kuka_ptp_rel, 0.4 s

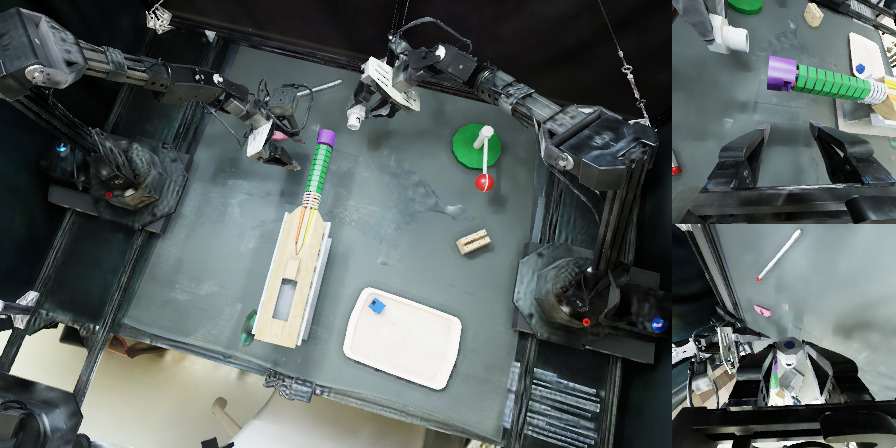R joints -41 31 -7 49 51 16, 260 38 107, -22 65 -73, 4 -74 -67, 35. L joints 43 -1 53 -84 34 100, 142 139 75, -10 -73 -68, -96 -12 27, 60. Camera -204 -40 936, 24 7 -97, 26 -97 0

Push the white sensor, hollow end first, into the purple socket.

R: PTP_REL {A1 1.86, A2 2.93, A3 -4.08, A4 0.46, A5 -1.34, A6 3.44}
R: GRIP(0.0)
L: GRIP(60.5)
